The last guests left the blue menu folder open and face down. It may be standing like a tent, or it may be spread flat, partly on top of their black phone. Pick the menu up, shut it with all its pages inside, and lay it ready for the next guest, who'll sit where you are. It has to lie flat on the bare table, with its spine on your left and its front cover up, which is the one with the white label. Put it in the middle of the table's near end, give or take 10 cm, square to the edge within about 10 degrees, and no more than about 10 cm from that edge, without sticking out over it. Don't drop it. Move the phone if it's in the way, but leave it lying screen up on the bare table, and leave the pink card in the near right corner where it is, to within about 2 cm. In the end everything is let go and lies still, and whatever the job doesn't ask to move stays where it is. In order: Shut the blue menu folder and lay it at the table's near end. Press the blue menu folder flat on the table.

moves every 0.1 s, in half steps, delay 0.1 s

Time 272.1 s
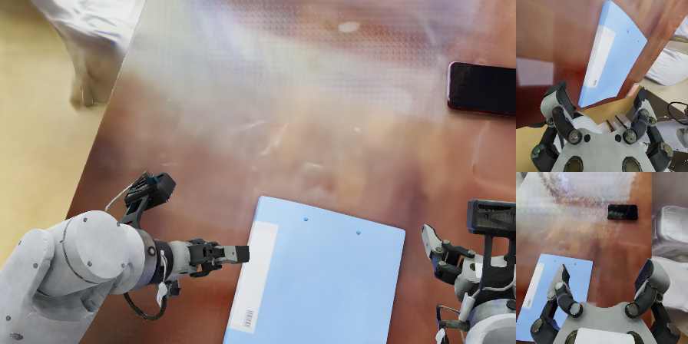C572 R569706303506556583600500493121e551704180 L485726293556582512580443516110e406698224

hold
hold
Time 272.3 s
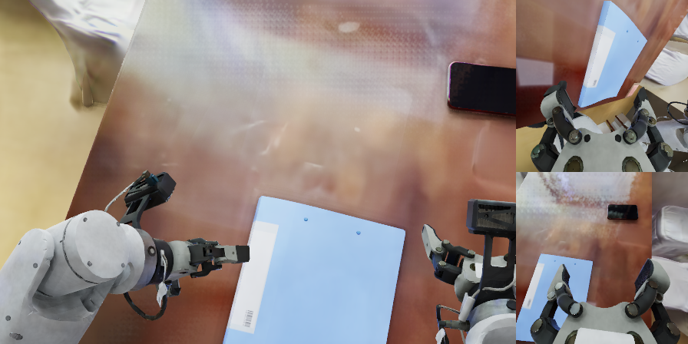C572 R569706303506556583600500493121e551704180 L485726293556582512580443516110e406698224

hold
hold
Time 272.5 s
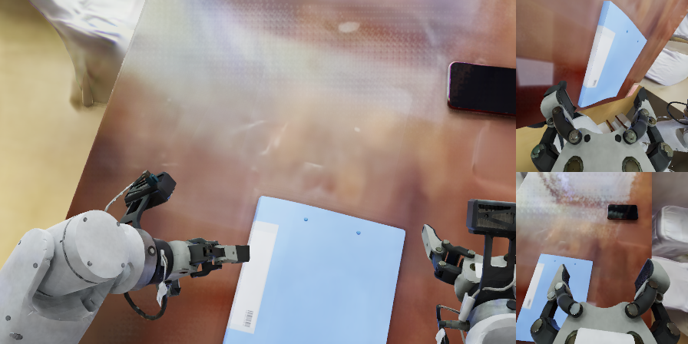C572 R569706303506556583600500493121e551704180 L485726293556582512580443516110e406698224

hold
hold
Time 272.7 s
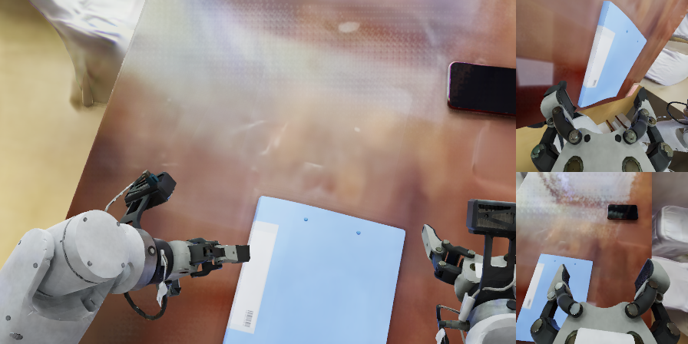C572 R569706303506556583600500493121e551704180 L485726293556582512580443516110e406698224

hold
hold
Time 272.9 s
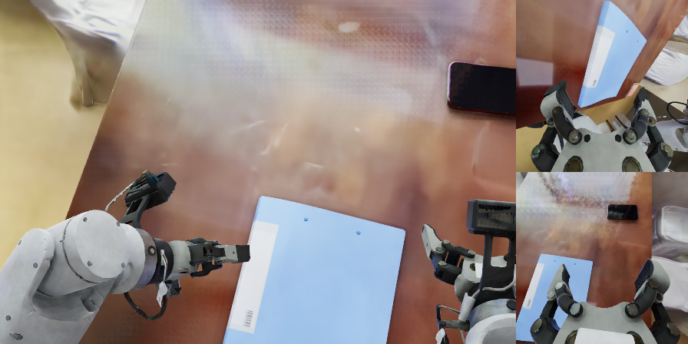C572 R569706303506556583600500493121e551704180 L485726293556582512580443516110e406698224

hold
hold
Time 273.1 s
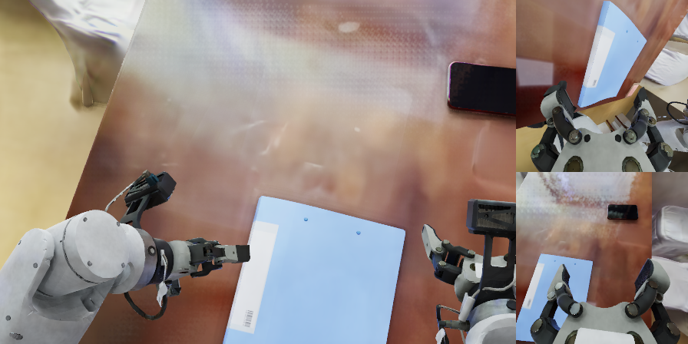C572 R569706303506556583600500493121e551704180 L485726293556582512580443516110e406698224

done
